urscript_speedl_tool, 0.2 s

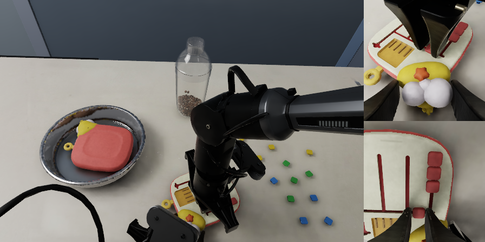R 67 474 214, -1 100 -4, 40 -3 -91, 13. L 31 487 169, 43 54 72, 85 1 -52, 55. Camera 509, 3 73 68, 100 -4 0

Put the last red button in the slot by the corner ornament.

speedl(in_tool([-0.004, 0.053, -0.004, 0.00, 0.00, 0.00]), a=5) # right
rq_move(255) # right
speedl(in_tool([-0.003, -0.019, 0.001, -0.01, 0.01, 0.06]), a=5) # left
rq_move(214) # left
